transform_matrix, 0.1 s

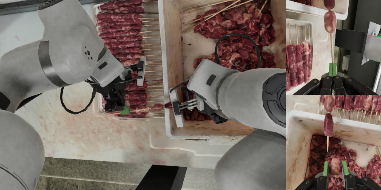R 415 36 205, -5 34 -94, 97 24 4, 29. L 373 254 211, -70 -13 -70, -69 -12 71, 2. Camera 462 9 859, -7 28 -96, -3 -96 -28
right matrix: -0.238 0.970 -0.046 0.415 0.908 0.238 0.344 0.036 0.345 0.040 -0.938 0.205; gripper: 0.029
left matrix: 0.179 -0.693 -0.698 0.373 -0.984 -0.122 -0.131 0.254 0.006 0.710 -0.704 0.211; gripper: 0.002

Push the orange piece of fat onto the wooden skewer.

right matrix: -0.208 0.977 -0.053 0.403 0.926 0.214 0.312 0.031 0.316 0.016 -0.948 0.207; gripper: 0.000
left matrix: 0.179 -0.693 -0.698 0.373 -0.984 -0.121 -0.132 0.254 0.007 0.710 -0.704 0.211; gripper: 0.000
